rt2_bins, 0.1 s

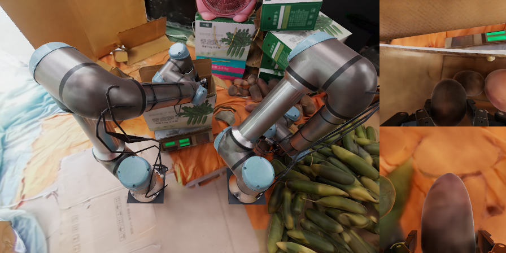R 257 -396 31, -15 14 -98, 66 75 1, 87. L 447 -13 282, 5 -27 -96, -17 95 -27, 54. Camera -198 5 1128, 47 3 -88, 1 -100 -2

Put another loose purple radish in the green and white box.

0 128 128 128 128 128 128 0 128 128 127 128 128 128 215
